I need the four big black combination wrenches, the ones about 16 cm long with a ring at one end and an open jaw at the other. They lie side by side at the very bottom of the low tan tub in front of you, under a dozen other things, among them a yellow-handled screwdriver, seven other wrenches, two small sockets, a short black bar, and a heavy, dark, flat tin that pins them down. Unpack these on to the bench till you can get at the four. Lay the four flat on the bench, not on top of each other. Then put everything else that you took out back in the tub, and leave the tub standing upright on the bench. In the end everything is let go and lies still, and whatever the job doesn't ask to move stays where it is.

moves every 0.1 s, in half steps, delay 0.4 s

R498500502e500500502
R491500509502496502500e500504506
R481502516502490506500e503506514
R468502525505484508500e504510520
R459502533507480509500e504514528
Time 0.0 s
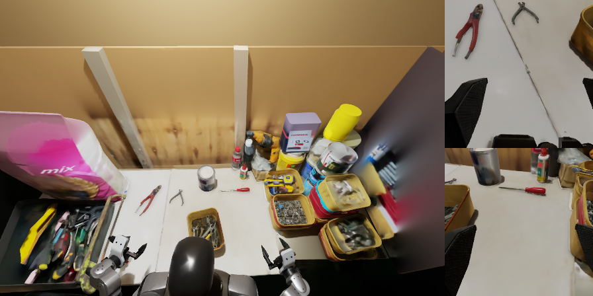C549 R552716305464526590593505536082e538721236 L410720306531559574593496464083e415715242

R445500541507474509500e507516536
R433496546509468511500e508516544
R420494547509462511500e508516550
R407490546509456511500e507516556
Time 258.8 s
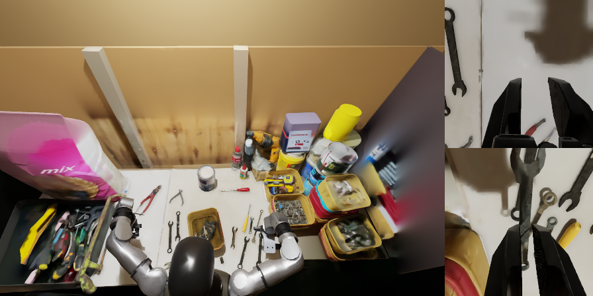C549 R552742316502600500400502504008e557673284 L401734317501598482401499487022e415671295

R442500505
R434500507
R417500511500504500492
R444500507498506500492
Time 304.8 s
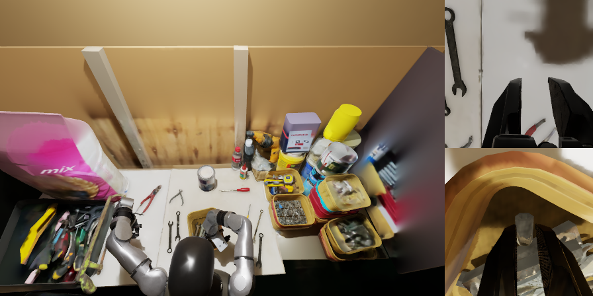C549 R493760315508599489423499436014e517684310 L401734316501598482401499487022e415671295

R506500505
R506500504
R504500504
R502470504
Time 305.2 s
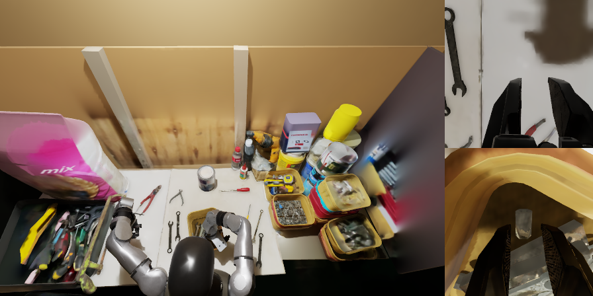C549 R492760316509599490423500436024e517685310 L401734316501598482401499487022e415671295

R502440504502502500500
R508408499504518502500
R509394493506532505500
R530396494508542505500
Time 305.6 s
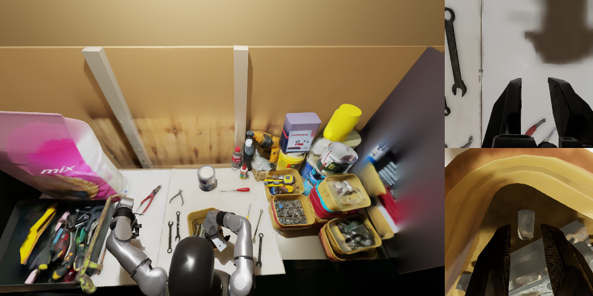C549 R493760317510599491423502436024e518682310 L401734316501598482401499487022e415671295

R548406496508542505500
R536448493502528502500
R511482489498510502500
R497500492
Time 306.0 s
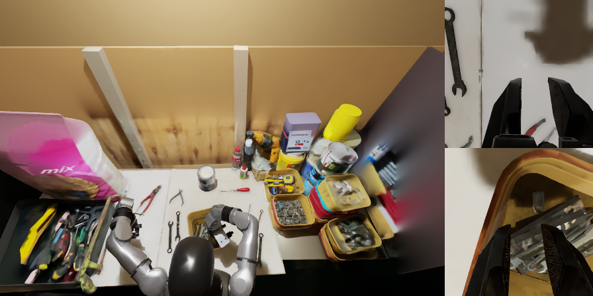C549 R497744319508600496416505446024e523673309 L401734316501598482401499487022e415671295

R498498496
hold
hold
hold
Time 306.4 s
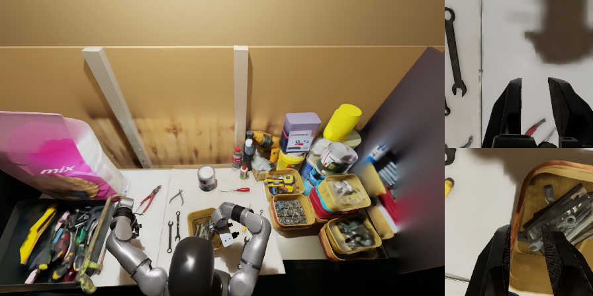C549 R502735319507600498409506460024e531665304 L401734316501598482401499487022e415671295

hold
R521506506504512502500
R543514515508522501500
R564522523510530501500
R574526524512532499500
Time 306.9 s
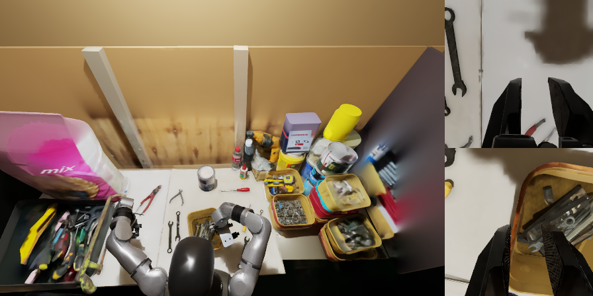C549 R502735319507600498409505460024e532665304 L401734316501598482401499487022e415671295

R556520518508522497500
R556520518510522497500
R562524521510526499500
R556520518508524499500
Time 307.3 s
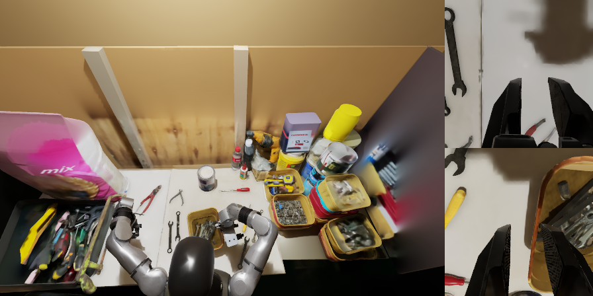C549 R510737321504600501404505474024e538666302 L401734316501598482401499487022e415671295

R556520520508524499500
R564522523510528499500
R558518519510524499500
R558518521510524499500
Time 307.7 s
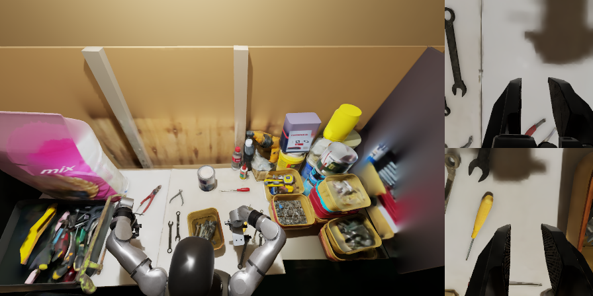C549 R520740324505600506401505490024e545668298 L401734316501598482401499487022e415671295

R566522525512528499500
R558520519508524497500
R554518520508522497500
R552518520508522497500
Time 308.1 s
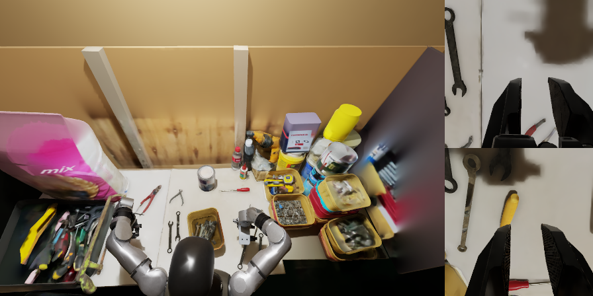C549 R530743327505599510400504508024e549671295 L401734316501598482401499487022e415671295

R556518518508524499500
R543512515508516497500
R535510511506514498500
R531512510504512498500
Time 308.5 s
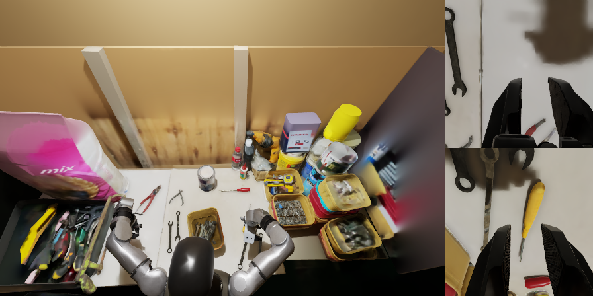C549 R538746330506599513402503521024e551672293 L401734316501598482401499487022e415671295

R531512508504512498500
R529510508504510498500
R523508506504508498500
R522508504502508498500
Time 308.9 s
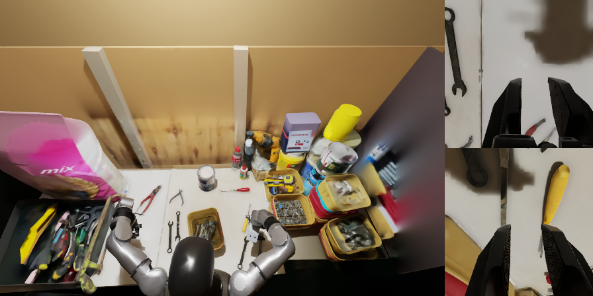C549 R545748332508598517406502533024e552674292 L401734316501598482401499487022e415671295

R520508502502506498500
R520508502502506498500
R518508503
R516506503500504498500
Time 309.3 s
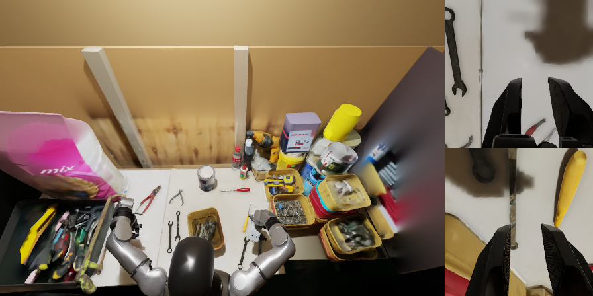C549 R548750333508598518407501537024e553675292 L401734316501598482401499487022e415671295

R512504501
R508504499
R508504497
R506504498
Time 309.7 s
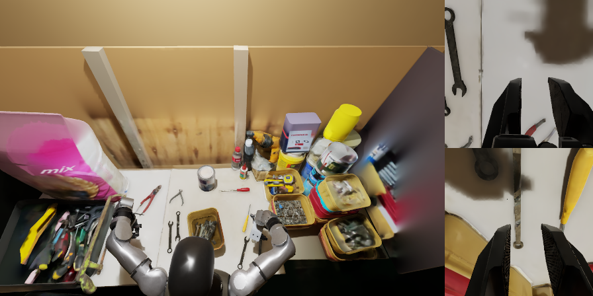C549 R550750334509598519409500541024e553675292 L401734316501598482401499487022e415671295

R506504496
R506504498
R504502500
hold
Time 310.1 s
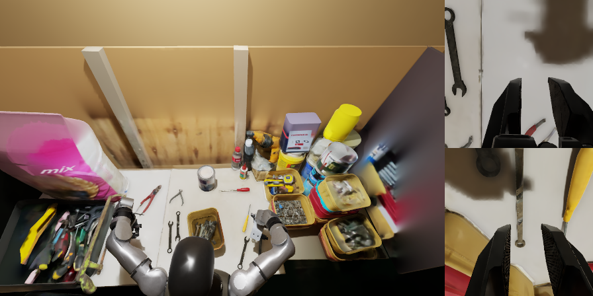C549 R550750335509598519409501541024e553676293 L401734316501598482401499487022e415671295

hold
hold
hold
R504526506
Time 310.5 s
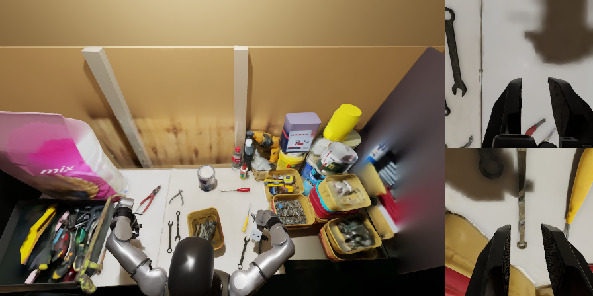C549 R551751334510598518409501541024e552677293 L401734316501598482401499487022e415671295

R509552511502498498500
R513562517
R516554521
R514536519
R513522513
R511512509
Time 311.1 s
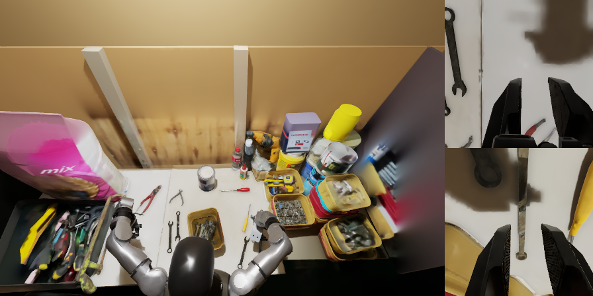C549 R551757334509598517408502540024e551679295 L401734316501598482401499487022e415671295

R508510505
R508506503
R506506502
R506506498
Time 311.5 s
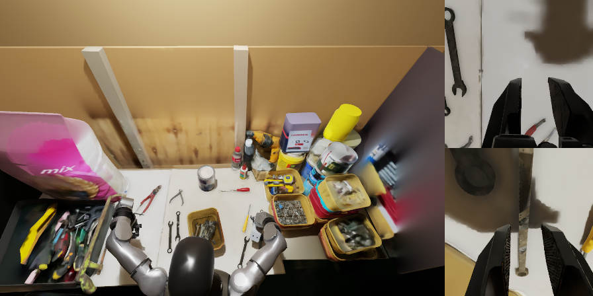C549 R552764337510598519408501540024e548685298 L401734316501598482401499487022e415671295

R506506498
R504506496498500498476
R504506494498500498476
R505506492496500498488
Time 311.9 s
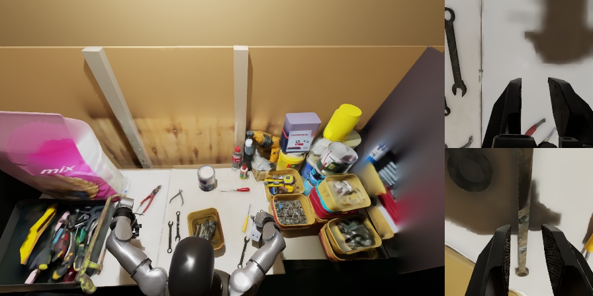C549 R552765338510598520408501540024e548686299 L401734316501598482401499487022e415671295

R507506489496500498493
R507506489496500498493
R505506492498500498493
R505476492
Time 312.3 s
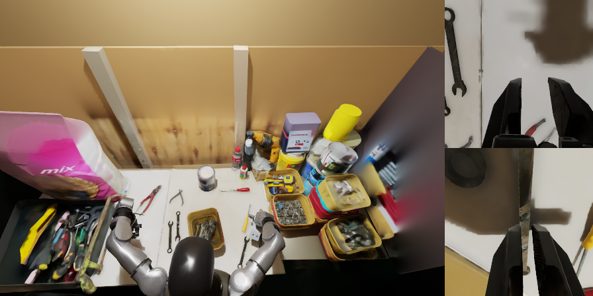C549 R552765339509597521408500540007e548686299 L401734316501598482401499487022e415671295

R505448490
R489414491
R470396500502496502493
R437404493500494506493
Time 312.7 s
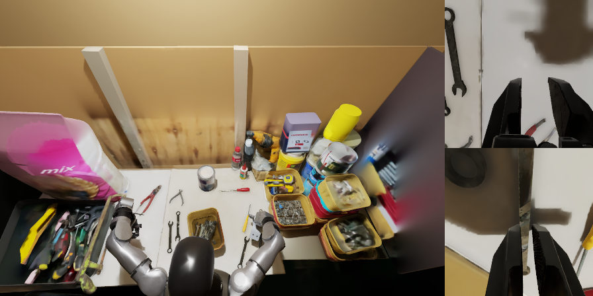C549 R553764338510597520408501540007e548684298 L401734316501598482401499487022e415671295

R413416489498492506493
R429450492498494506493
R460474497
R484490503
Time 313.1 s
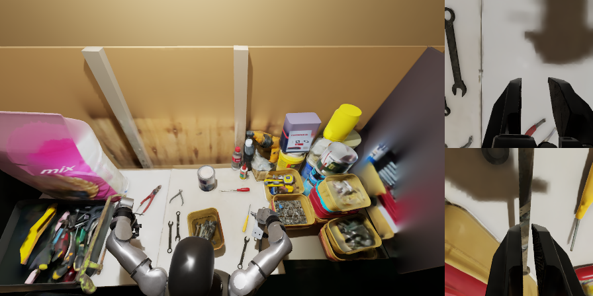C549 R553750337513597520408504540007e551677295 L401734316501598482401499487022e415671295

R487490509504500504493
R489490511504500504493
R487488511504500504493
R489490509
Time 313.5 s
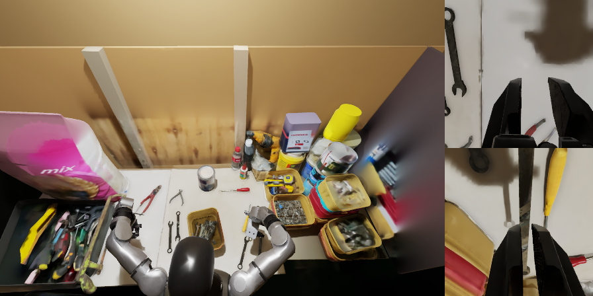C549 R544743334511598517407504537007e552672292 L401734316501598482401499487022e415671295

R494494504
R496498502
hold
hold
